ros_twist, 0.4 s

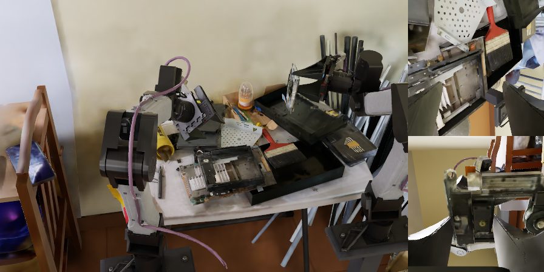R 331 -155 283, 51 86 3, 0 3 -100, 44. L 308 82 173, 47 -65 -60, -7 -70 71, 68. Camera -663 266 967, 76 -13 -64, -17 -99 0

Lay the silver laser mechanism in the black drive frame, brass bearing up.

right_twist: {linear: {x: 0.020, y: 0.128, z: -0.012}, angular: {x: 0.00, y: 0.00, z: 0.01}}
right_gripper: {position: 0.000}
left_twist: {linear: {x: 0.061, y: -0.016, z: 0.027}, angular: {x: -0.67, y: 0.09, z: -0.13}}
left_gripper: {position: 0.068}
